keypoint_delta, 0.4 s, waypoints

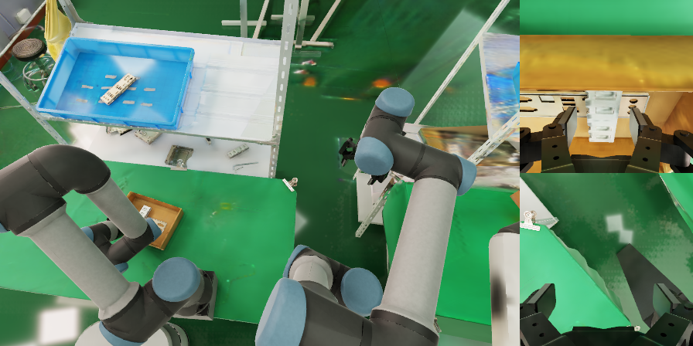R 311 754 458, 1 100 -2, 71 -3 -71, 85. L -481 1157 452, 19 82 54, -94 0 33, 47. Camera 1311, 2 86 51, 100 -3 0

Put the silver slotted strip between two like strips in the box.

R500500500 L502468501498500503506500497
